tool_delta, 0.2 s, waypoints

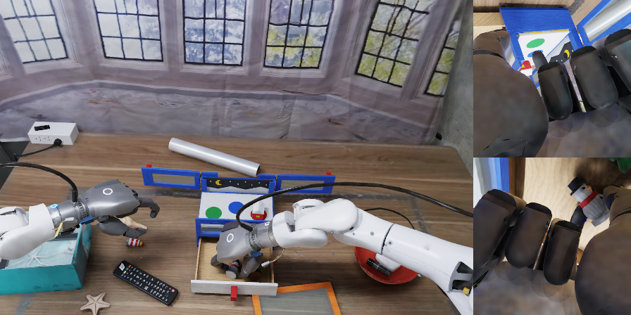R 18 883 524, 8 98 16, 89 0 -45, 22, tips -46 -145 235, -44 -177 234, -17 -140 136, 2 -141 135, 18 -144 125. L -189 767 577, 34 91 23, 44 -37 81, 31, tips -61 144 228, -59 184 227, -28 144 137, -6 148 132, 11 151 128. Camera 918, 2 69 72, 100 -3 0

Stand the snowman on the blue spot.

R500500500500500500491 L500500500500500500501t500500500m500500500l500500500
